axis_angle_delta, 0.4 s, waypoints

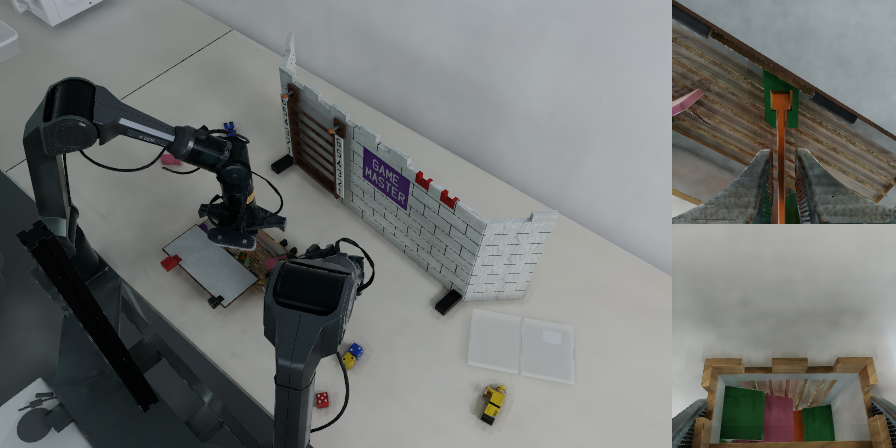R 261 3 31, -3 68 -73, -100 -4 0, 84. L 261 114 43, -1 1 -100, -56 83 1, 14. Camera -108 -512 1010, 43 43 -79, 70 -71 -1

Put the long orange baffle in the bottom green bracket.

right rotation: -0.10 0.21 -0.97 0.1; gripper: 4.3
left position: -0.1 -0.1 -1.0; rotation: -0.32 -0.51 -0.80 0.7; gripper: 1.5
